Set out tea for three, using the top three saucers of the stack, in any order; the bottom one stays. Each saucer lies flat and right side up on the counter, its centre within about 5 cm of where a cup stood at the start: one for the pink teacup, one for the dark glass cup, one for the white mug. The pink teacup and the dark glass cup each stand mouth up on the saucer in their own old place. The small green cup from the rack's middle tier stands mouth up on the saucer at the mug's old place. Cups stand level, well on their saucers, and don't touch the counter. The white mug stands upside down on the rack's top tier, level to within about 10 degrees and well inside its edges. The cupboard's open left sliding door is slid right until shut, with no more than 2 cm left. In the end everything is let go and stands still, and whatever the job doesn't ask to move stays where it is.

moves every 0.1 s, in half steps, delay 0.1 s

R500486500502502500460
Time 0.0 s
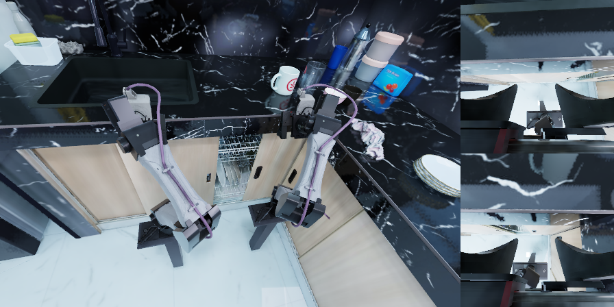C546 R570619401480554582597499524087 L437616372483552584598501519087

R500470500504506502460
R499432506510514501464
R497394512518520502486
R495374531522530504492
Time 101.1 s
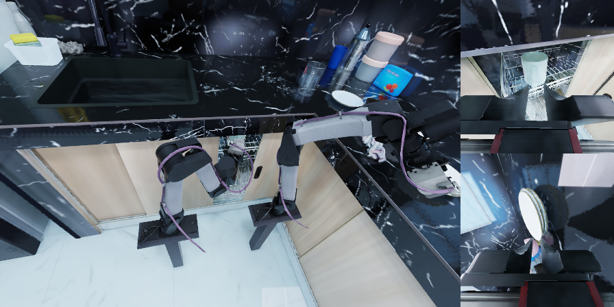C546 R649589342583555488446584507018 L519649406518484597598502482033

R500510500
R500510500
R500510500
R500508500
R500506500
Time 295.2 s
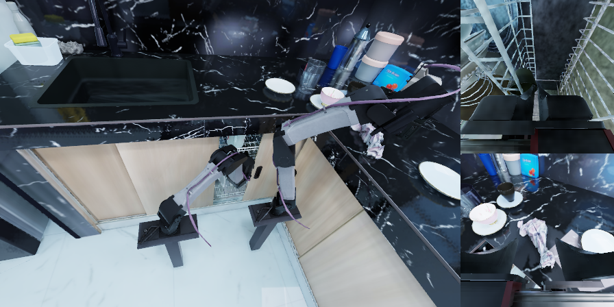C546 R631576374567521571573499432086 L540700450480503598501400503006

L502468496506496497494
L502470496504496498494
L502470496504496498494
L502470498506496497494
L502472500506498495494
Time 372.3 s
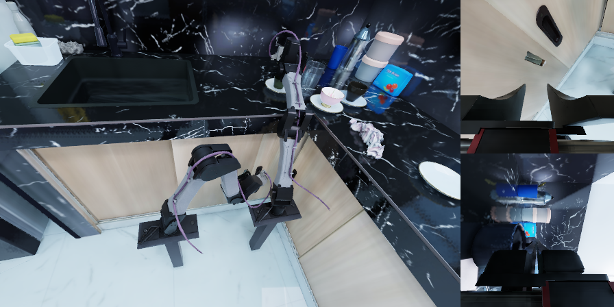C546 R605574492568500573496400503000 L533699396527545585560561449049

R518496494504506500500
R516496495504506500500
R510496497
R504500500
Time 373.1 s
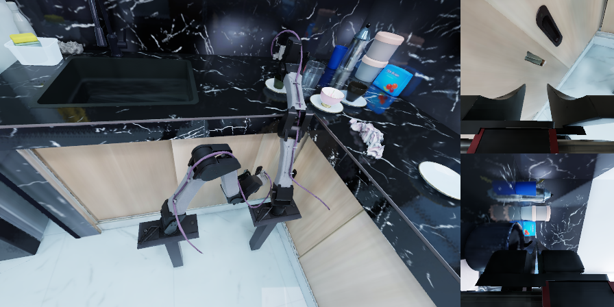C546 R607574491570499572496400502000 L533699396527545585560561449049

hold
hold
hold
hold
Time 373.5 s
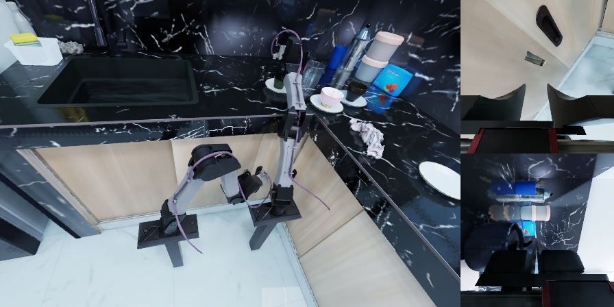C546 R608573491570498571496400501000 L533699396527545585560561449049

hold
R502500498500502500500
R504500496500504500500
R507500493500506500500
R507500493500508500500
R506504495500506500500
R504508496
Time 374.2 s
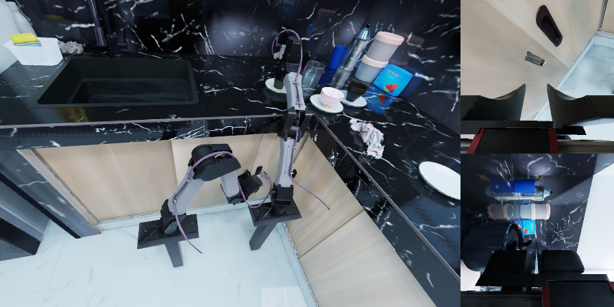C546 R608573491572497570496400501000 L533699396527545585560561449049

R504514498496502502500
R502526500492502503500
R502528498492502503500
R502532498492500503500
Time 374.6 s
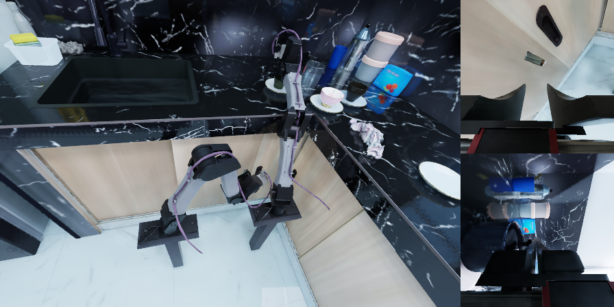C546 R608573491573497569496400500000 L533699396527545585560561449049

R502526496494500505500
R502528496492500505500
R500528498492500505500
R500528498492500505500
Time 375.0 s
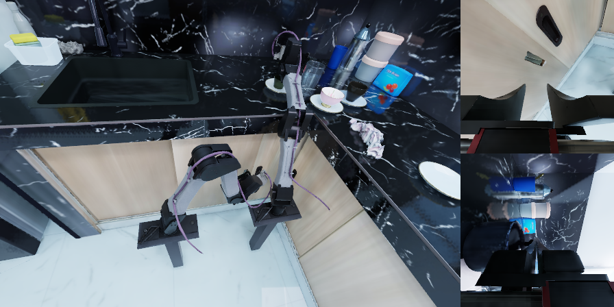C546 R608574490573497568496400500000 L533699396527545585560561449049

R498528496492500505500
R493528495492500505500
R491528493493500507500
R487526491493502507500
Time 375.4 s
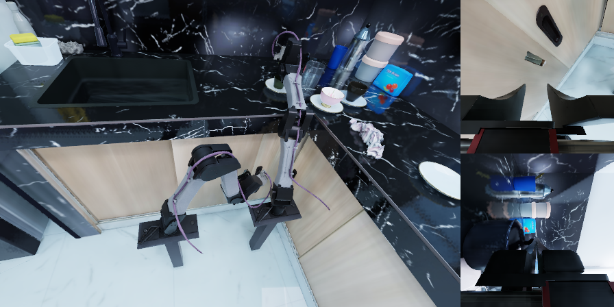C546 R608574490573497568496400500000 L533699396527545585560561449049

R487526487493502507500
R487526485493502507500
R485526485493502507500
R483524488493502507500
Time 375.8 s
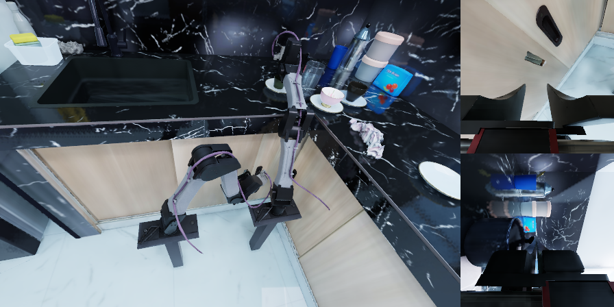C546 R608574489574498568496400501000 L533699396527545585560561449049

R485524491495500507500
R487522493495500507500
R489522495494500505500
R489518495494500505500
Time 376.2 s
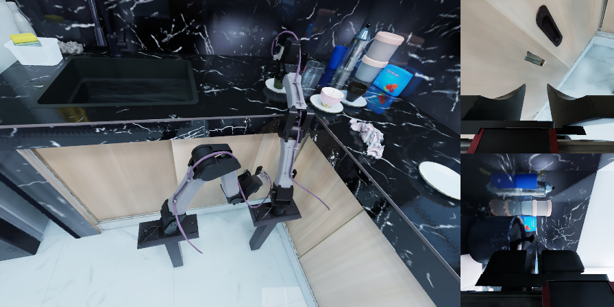C546 R607574488574499567497400502000 L533699396527545585560561449049

R490512497
R488504497496498502500
R488496499
R488490503502498502500
R488488503
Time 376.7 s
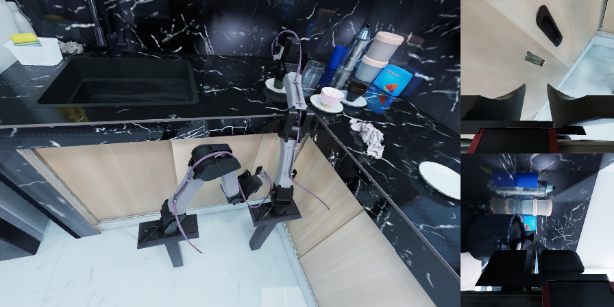C546 R607574487574500567497400504000 L533699396527545585560561449049

R486492503
R486498503
R486504505
R488506503
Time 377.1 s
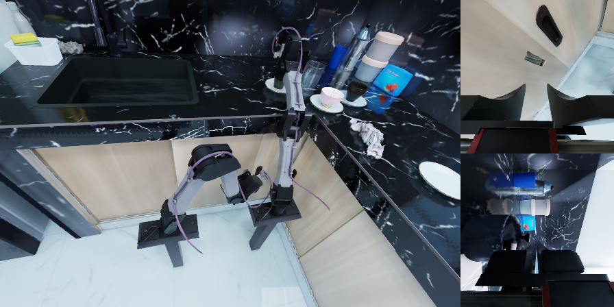C546 R607572487575499567497400502000 L533699396527545585560561449049

R488508503
R488508503
R488508503
R490506503
R494504501
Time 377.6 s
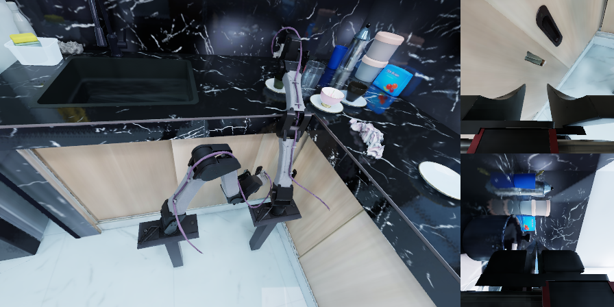C546 R606572487574500567497400503000 L533699396527545585560561449049

hold
hold
hold
R492498497
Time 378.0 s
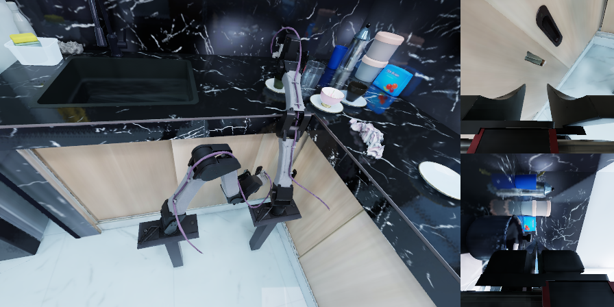C546 R606572487574500567498400503000 L533699396527545585560561449049

R483496492502498500500
R464490483502494502500
R451482468504492502500
R449454449515490507500
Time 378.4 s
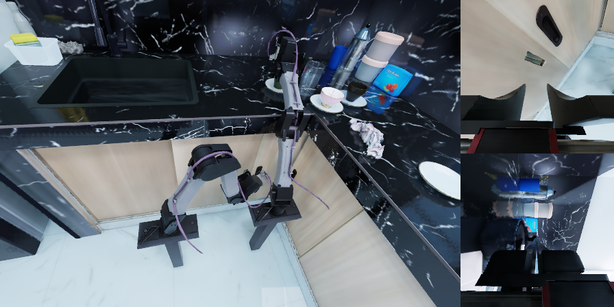C546 R602576489572502569498400506000 L533699396527545585560561449049

R456432434523490512500
R473424430532488523500
R484430435535486531500
R487440445538482537500
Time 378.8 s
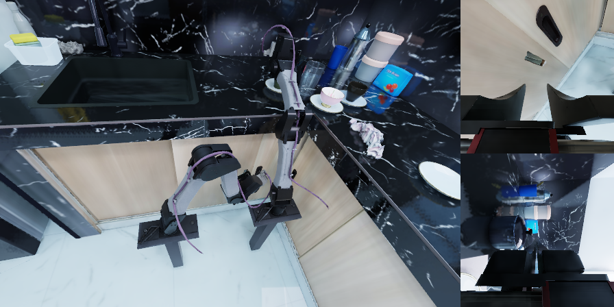C546 R594571483568502573504400498000 L533699396527545585560561449049

R481438452542480538500
R475428452548476540500
R475418446550474542500
R485418443548472544500
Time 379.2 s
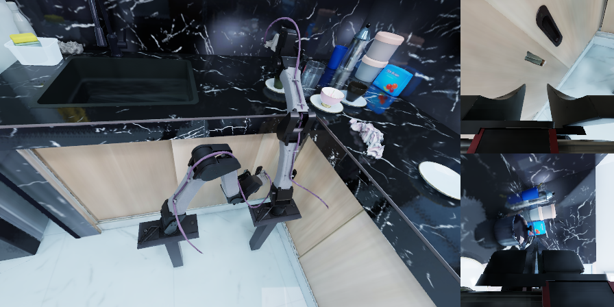C546 R592568479563503577522404485000 L533699396527545585560561449049

R493424444546472544500
R506436451544472546500
R518446458541472548500
R531458461535474549500
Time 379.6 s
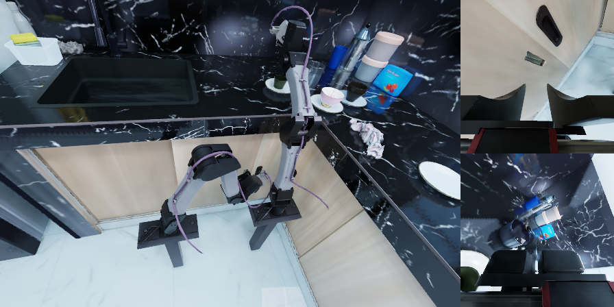C546 R590561473554500584544415472000 L533699396527545585560561449049

R529464467535472549500
R523460470537470549500
R521458464537468549500
R521466464533468547500
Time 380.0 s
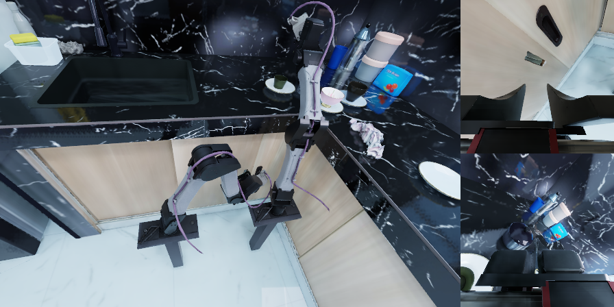C546 R597559469547499588566433465000 L533699396527545585560561449049

R519478472527466548500
R529488483523464548500
R535496491519462548500
R537494492519458548500
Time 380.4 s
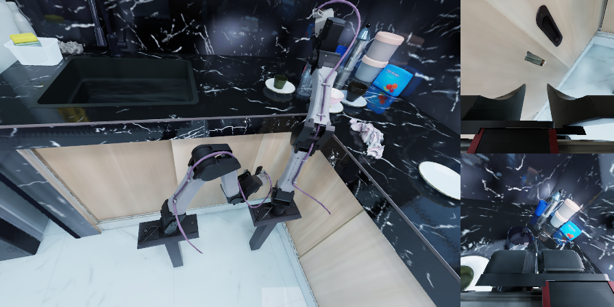C546 R606557466538498592583456465000 L533699396527545585560561449049

R535490493518456546500
R534496501518456545500
R533512511512456543500
R532534525506460538500
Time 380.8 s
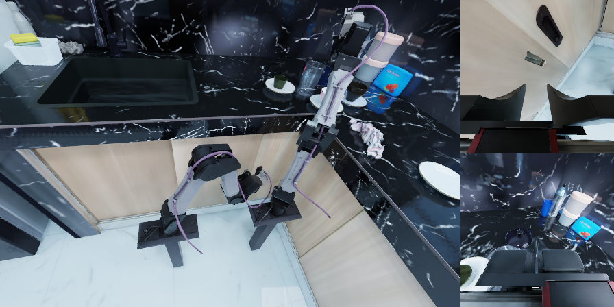C546 R618557464527497596594480473000 L533699396527545585560561449049

R533548531501464530500
R518538524500470520500
R511554527493476515500
R509568533489480511500
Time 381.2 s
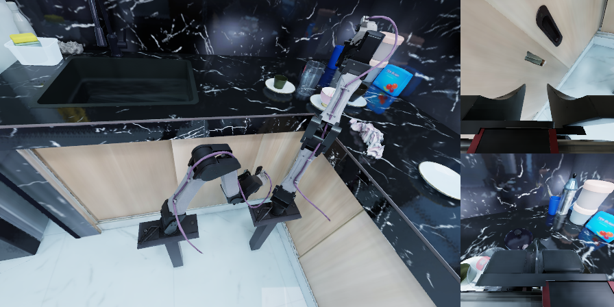C546 R624563468515498599599495485000 L533699396527545585560561449049

R511560529491486507500
R513566531488490505500
R509562529488492503500
R507556528488494501500
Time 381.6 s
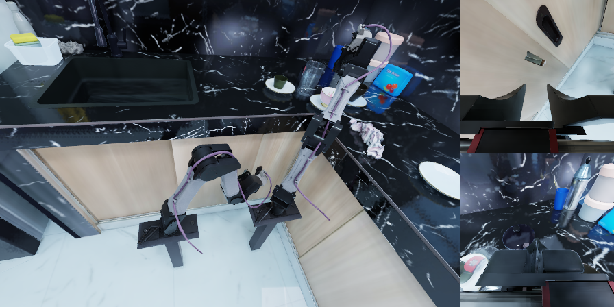C546 R625571472510503599600499490000 L533699396527545585560561449049

R505554528488494499500
R504550524490496499500
R500546522490496497500
R500540520492496497500
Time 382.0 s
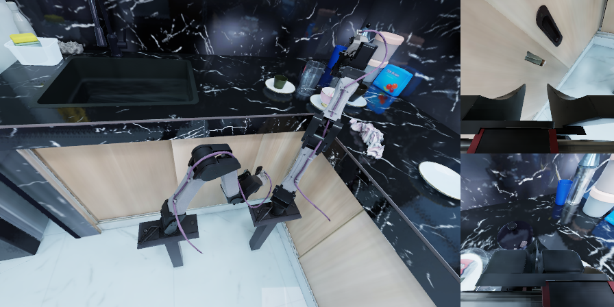C546 R626577475509508599600501491000 L533699396527545585560561449049

R504534518494496497500
R505532514494498497500
R505532514494498497500
R503532516494498497500
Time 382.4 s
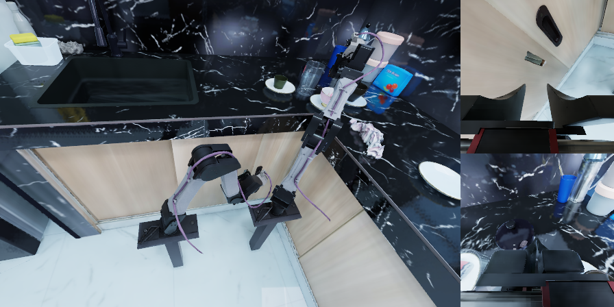C546 R626580477507510599600501492000 L533699396527545585560561449049

R504534518494498497500
R505532516494498497500
R507526511496498496500
R507520507
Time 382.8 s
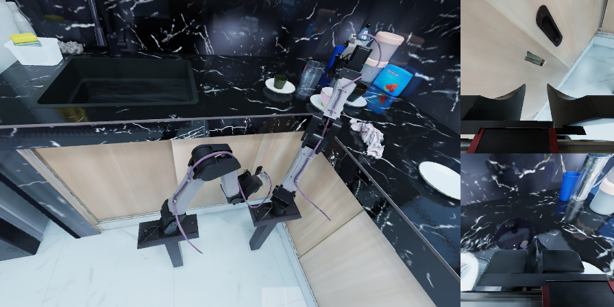C546 R625582478506511599600502493000 L533699396527545585560561449049

R507518505
R507516505
R507512505
R504508504
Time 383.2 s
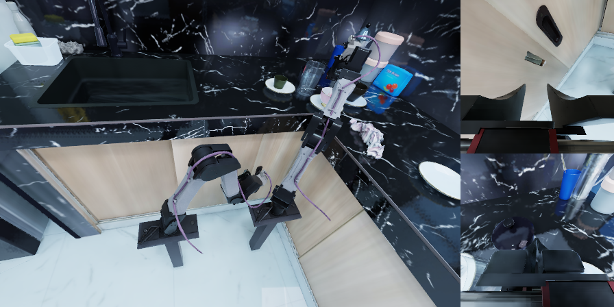C546 R626584479506512599600501493000 L533699396527545585560561449049

R504508504
R504506502
R504506502
R502504500
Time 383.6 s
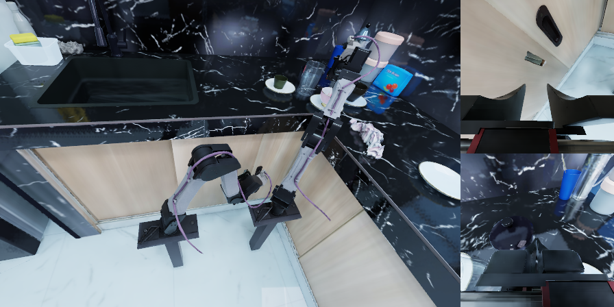C546 R626584479506512599600500494000 L533699396527545585560561449049

hold
hold
hold
R500496498
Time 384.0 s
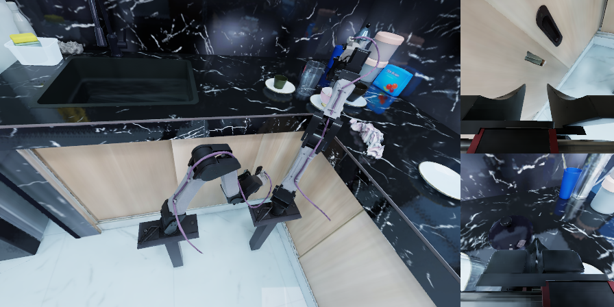C546 R626585479506513599600500494000 L533699396527545585560561449049

R500496498
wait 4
R498502504
R499506510498500500500
R502518518494502501500
R502526526494502501500
R498516522
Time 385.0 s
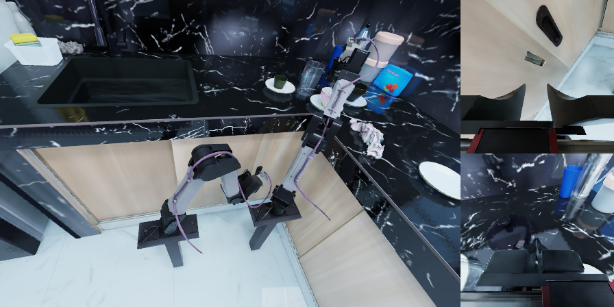C546 R627586480506514599600500494000 L533699396527545585560561449049

R496504520498500498500
R496496518
R496494516
R496496516
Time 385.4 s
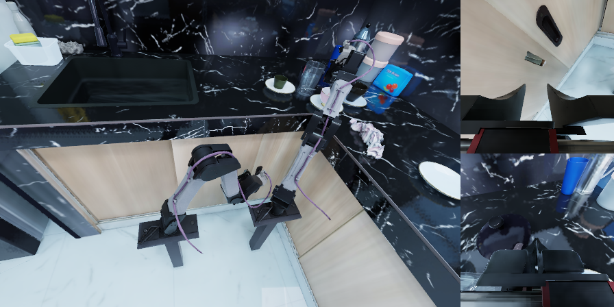C546 R627591484506517598600501493000 L533699396527545585560561449049

R496492516
R495490514
R493492513500500496500
R493490509
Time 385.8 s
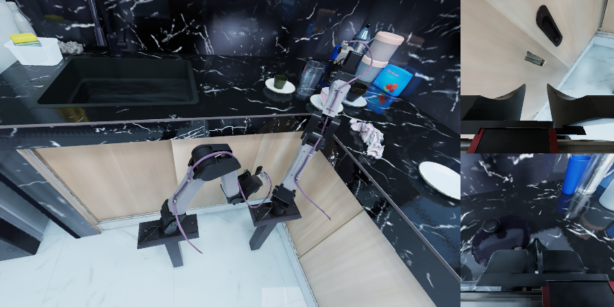C546 R627592487506517598600501494000 L533699396527545585560561449049

R495488507
R496486502
R496486500502500498514
R494488499502500498512
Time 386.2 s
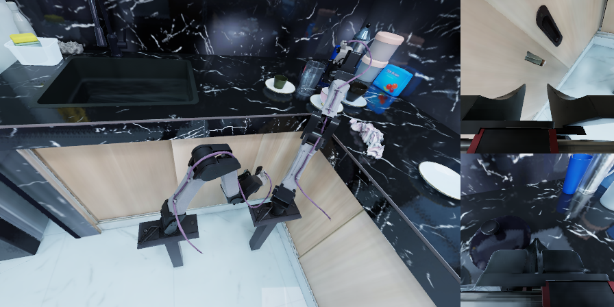C546 R627593488506518598600501493001 L533699396527545585560561449049

R496488498502500498520
R494490499502500498511
R494490497502498498507
R494492497
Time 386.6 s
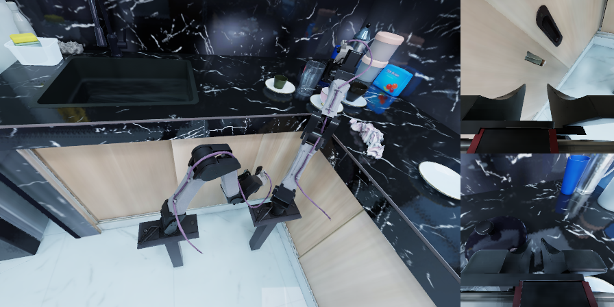C546 R627592487508518598600500492022 L533699396527545585560561449049

R493492495502498500511
R493492495502498500511
R493492495502498500507
R493494495
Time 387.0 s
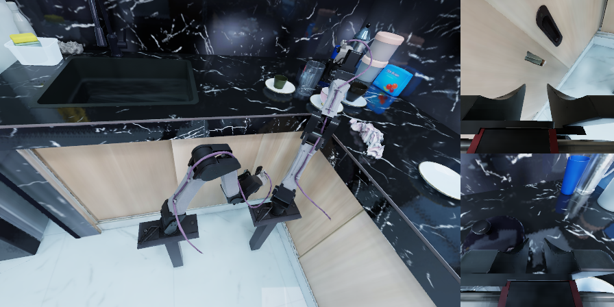C546 R627592487508518598600500492033 L533699396527545585560561449049

R493494495
R493494495
R493494493
R493490493
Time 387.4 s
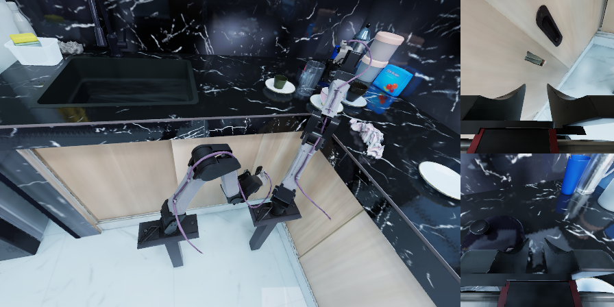C546 R627593488508518598600500492033 L533699396527545585560561449049

R493490493
R495490494
R496494496
hold
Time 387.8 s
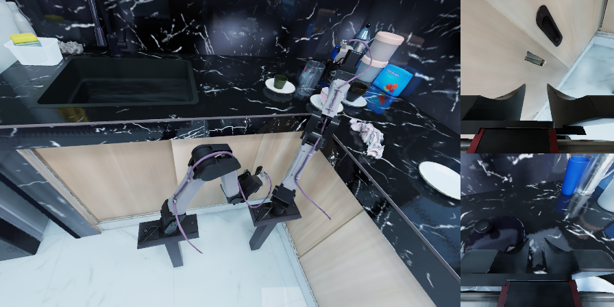C546 R627591487507517598600499493033 L533699396527545585560561449049

hold
hold
hold
R502496496500500500481
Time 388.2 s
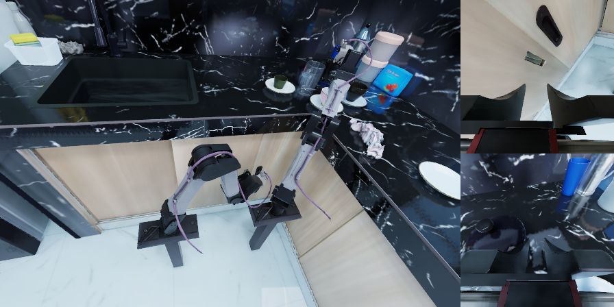C546 R626591487507517598600499493033 L533699396527545585560561449049

R503490490502500500481
R504478476504502500489
R507466463506502499500
R506450451510502499500
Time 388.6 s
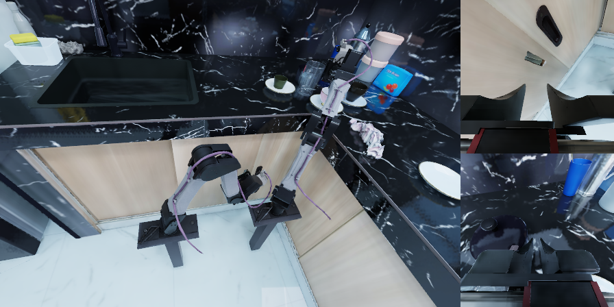C546 R625590485505516599600499495015 L533699396527545585560561449049

R511442447512502499500
R515434442512504501500
R513430443514504503500
R509424445516506503500
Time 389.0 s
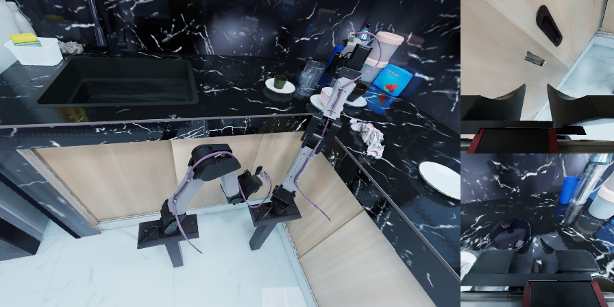C546 R624579477505509599600498495015 L533699396527545585560561449049

R505414443518506502500
R487404443518510500500
R473398442518512500500
R457412444512514501500
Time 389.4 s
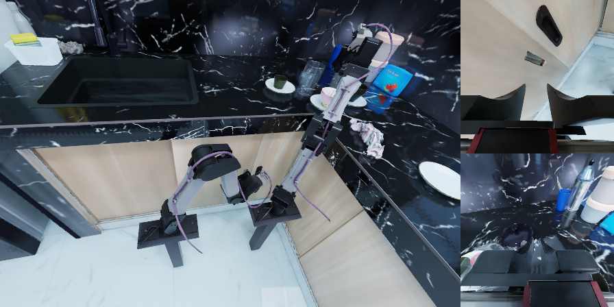C546 R623568470506501600600498494015 L533699396527545585560561449049

R449424447510516501500
R456444458506516501500
R460464460502518502540
R460480460498520502540
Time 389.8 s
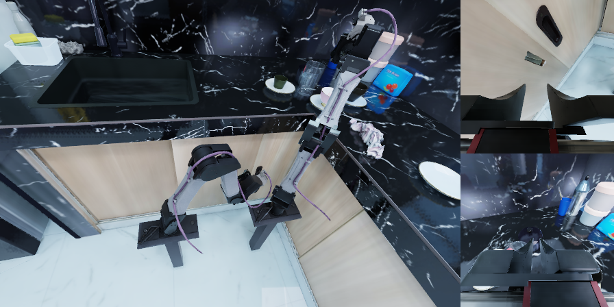C546 R611557461508497600600498492023 L533699396527545585560561449049

R456492462496518502528
R456500462494518503506
R461510465490520503500
R463516471488520503500
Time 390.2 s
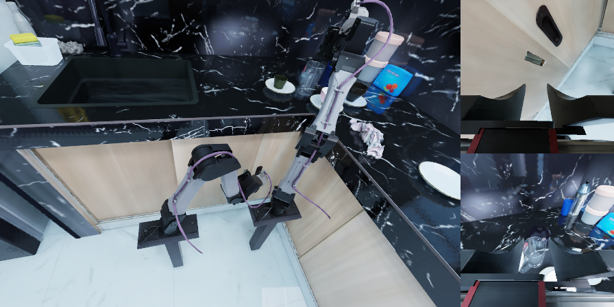C546 R598552453509497600600498491059 L533699396527545585560561449049

R465520473488522503500
R463522473490522501500
R465522473490522501500
R472522475490524499500
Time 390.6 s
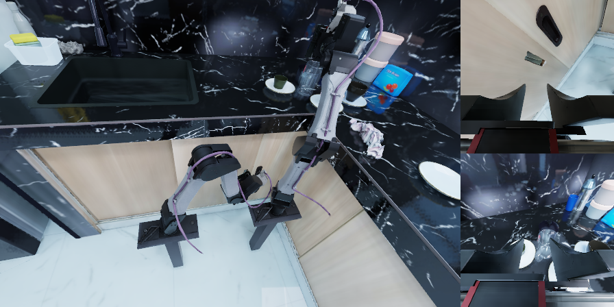C546 R585553447510500599599499490059 L533699396527545585560561449049

R480524480490524499500
R489526487488524499500
R497528494488522499500
R502522498490520499500
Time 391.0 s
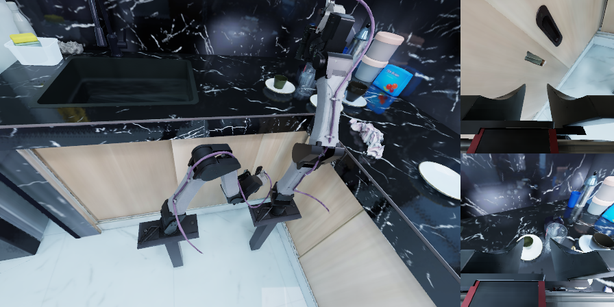C546 R576553441513503599599499487059 L533699396527545585560561449049

R506518499492518499500
R508516499494518501500
R508514499494516501500
R506514499494514501500
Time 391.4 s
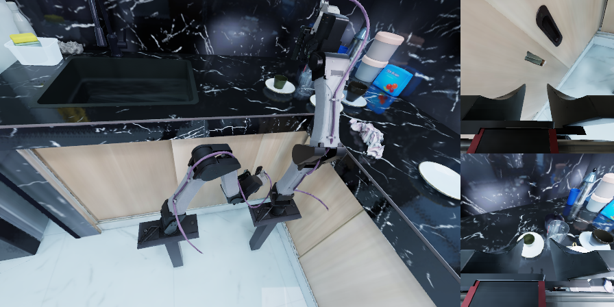C546 R573554440516504599599498484059 L533699396527545585560561449049

R504516502494514501500
R500516502494512501500
R502516502494512501500
R509516505494512501500
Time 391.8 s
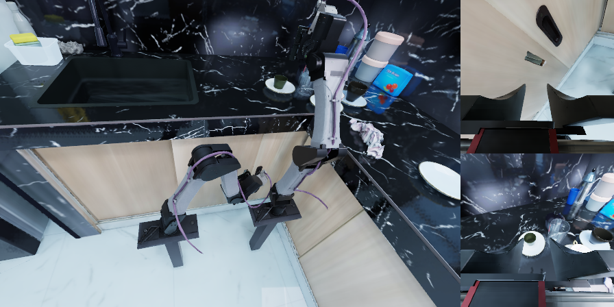C546 R571554438517504598599498483059 L533699396527545585560561449049

R513518509492512501500
R513520511492512501500
R511516513494510501500
R511514513494510501500
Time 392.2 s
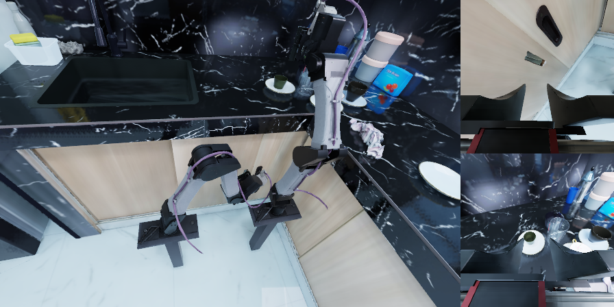C546 R571555437518505598598498482059 L533699396527545585560561449049

R509512513494508501500
R505510514496506500500
R503502510
R502494500
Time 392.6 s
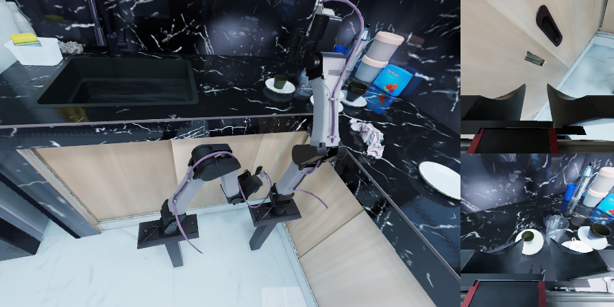C546 R572557439522508597598497478059 L533699396527545585560561449049

R500494498
R500492498
R498494498
R498494498
R498496498
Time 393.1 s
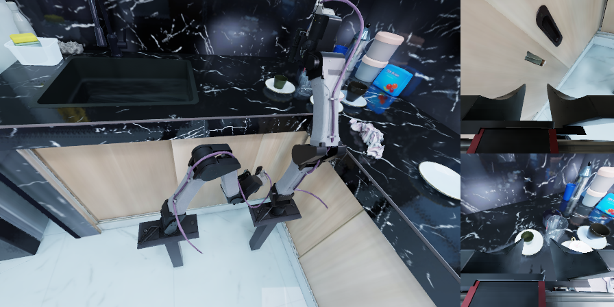C546 R572557439523508597597497477059 L533699396527545585560561449049

hold
hold
hold
hold
